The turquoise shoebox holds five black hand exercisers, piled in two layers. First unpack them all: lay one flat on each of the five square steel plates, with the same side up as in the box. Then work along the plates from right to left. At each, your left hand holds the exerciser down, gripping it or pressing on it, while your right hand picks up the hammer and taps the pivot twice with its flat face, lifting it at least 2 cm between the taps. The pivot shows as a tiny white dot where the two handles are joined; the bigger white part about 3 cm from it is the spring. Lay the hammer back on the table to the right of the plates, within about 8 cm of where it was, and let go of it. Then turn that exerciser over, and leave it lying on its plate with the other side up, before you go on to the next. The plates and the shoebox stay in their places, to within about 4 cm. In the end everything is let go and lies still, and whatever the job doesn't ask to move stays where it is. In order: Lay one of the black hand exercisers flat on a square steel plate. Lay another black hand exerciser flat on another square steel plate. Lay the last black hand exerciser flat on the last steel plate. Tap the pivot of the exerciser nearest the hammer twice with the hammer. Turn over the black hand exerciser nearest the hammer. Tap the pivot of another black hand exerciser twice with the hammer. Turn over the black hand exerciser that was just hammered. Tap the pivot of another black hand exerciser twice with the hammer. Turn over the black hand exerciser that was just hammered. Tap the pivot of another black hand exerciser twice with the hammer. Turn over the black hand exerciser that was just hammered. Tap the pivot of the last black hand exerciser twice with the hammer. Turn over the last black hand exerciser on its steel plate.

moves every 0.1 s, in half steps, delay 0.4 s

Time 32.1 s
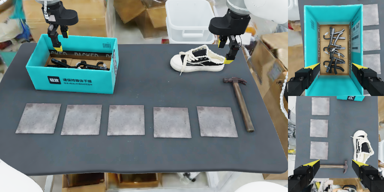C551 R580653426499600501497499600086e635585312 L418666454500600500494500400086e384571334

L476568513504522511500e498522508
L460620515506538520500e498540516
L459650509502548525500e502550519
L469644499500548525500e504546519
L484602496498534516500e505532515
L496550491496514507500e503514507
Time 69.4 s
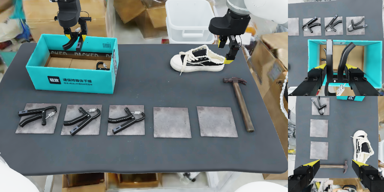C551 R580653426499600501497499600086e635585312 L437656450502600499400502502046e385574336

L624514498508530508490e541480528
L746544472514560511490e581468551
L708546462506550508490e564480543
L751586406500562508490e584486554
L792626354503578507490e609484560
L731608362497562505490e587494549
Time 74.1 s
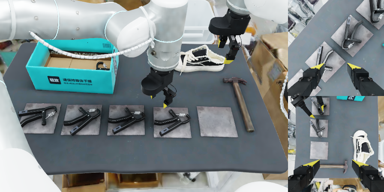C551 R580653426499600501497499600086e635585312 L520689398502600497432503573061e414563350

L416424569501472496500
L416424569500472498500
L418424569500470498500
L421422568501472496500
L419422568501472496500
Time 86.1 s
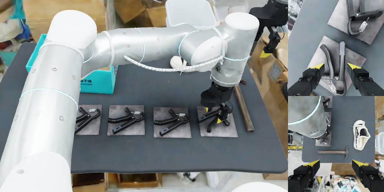C551 R607640421499600501497499600086e636568297 L578707394504599489453512588062e459597366

L502498500495404511500
L502498500495404511500
L504498501496404509500
L504498501496404509500
L500500500493404511500
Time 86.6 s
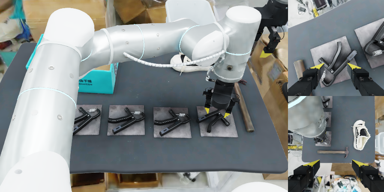C551 R607640421499600501497499600086e636568297 L578702394505599489404508527062e458596366

L500500500495404511500
L502500502495404511500
L502500500496404509500
L504498501496404509500
L500500500495404511500
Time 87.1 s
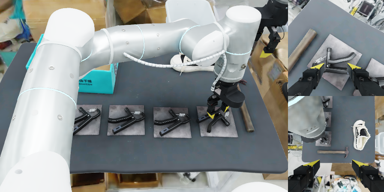C551 R607640421499600501497499600086e636568297 L578702394505599489421497439062e458596366

L500488502499446506471
L502474500500490500471
L504476501500500498481
L505484503
L503494503
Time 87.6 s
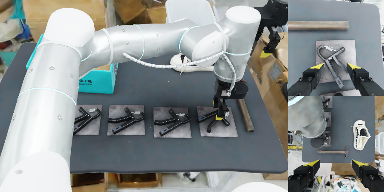C551 R607640421499600501497499600086e636568297 L578702394505599489496489401057e458596366

L504496501
L504496501
L502496500
L502496500
hold
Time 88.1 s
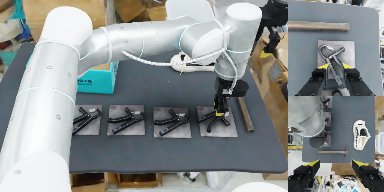C551 R607640421499600501497499600086e636568297 L578699394505599489498489401033e457595366

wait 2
R500504502e500500500
R499514506502508502500e500502500
R496528509501518504500e502502500
R496544509501526506500e502504500
R497560514502534509500e502506500
R497574512502540511500e504510499
R500586508499546512500e504512499
R501592506497552514500e504512501
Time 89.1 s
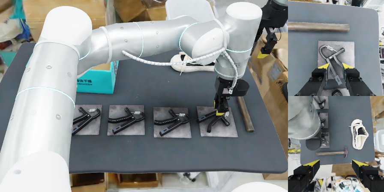C551 R606643423497600503506497600086e637568297 L579699394505599489498489401033e457595366

R503598505496554516500e504512501
R505600503496558518500e506512499
R509604496496560519500e507514497
R510602492496560519500e507514497
R514602485492560519500e507514497
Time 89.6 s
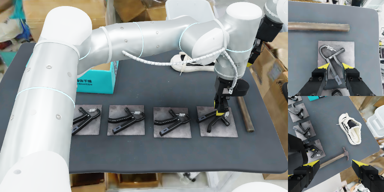C551 R605660428488599509547498588086e637570297 L579699394505599489498489401033e457595366

R515596481492558519500e506514499
R517590481492554517500e507514497
R518582477492552517500e507512497
R516574477492546517500e505512497
R516564477493540515500e505510497
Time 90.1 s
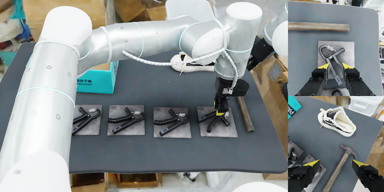C551 R606681430477596516586512550086e639573297 L579699394505599489498489401033e457595366

R515552481493534511500e504510499
R510538484496524507500e502506498
R505524489497512503500e502504498
R502514492e500504500
R500504498
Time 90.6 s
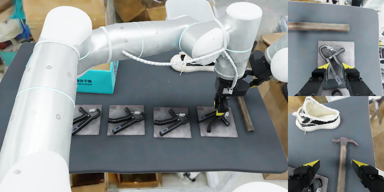C551 R609696427472593522596526512086e640575296 L579699394505599489498489401033e457595366

hold
hold
hold
L499502504502498500500e498500500
L496504516509490498500e488492499
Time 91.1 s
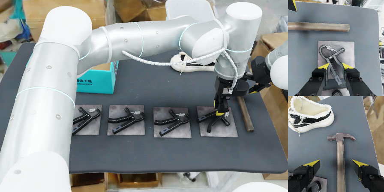C551 R611701425472593524596529501086e640576296 L579699394505599489498489401033e457595366

L489508528518482494500e469480499
L474514531525476491500e451470497
L459520526525472487500e437464496
L447526508521470482500e426464491
L434530491515470479500e418466489
L427534471511472480500e417470485
L427536452505476479500e422478484
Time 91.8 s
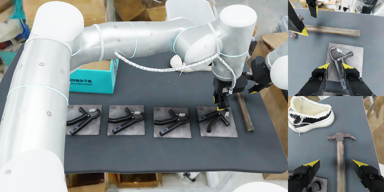C551 R611701425472593524596529501086e640576296 L580698401515599504515502401033e450591365

L438528441499482479500e430484484
L443526444493486484500e444488485
L458522462495492493500e463494490
L476514480e482498496
L492506492
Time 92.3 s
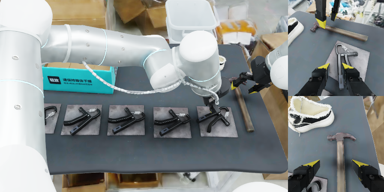C551 R611701425472593524596529501086e640576296 L571699397534591521543505410033e434585363

hold
hold
hold
hold
R502508500500500500460 L500506502
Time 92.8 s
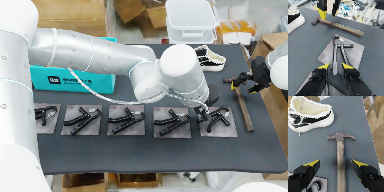C551 R611701425472593524596529501086e640576296 L565702391538590521547500412033e427584361

R506514501500500500460 L500510502
R506516501500500502470 L499514504
R505514503502500500489 L500514502
R505512503 L500514502500502500500
R504512501 L498514502
R502510500 L496514501
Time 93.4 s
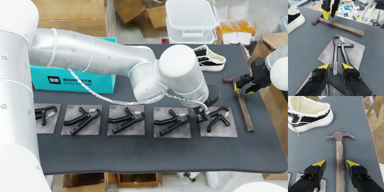C551 R611703425471593523596529501050e640577296 L565703391539590521547500412033e427584361

R502508502 L498512500
R502506502 L500512500
R500508502 L500512500
R498508502 L498512500
R498508502 L500510500
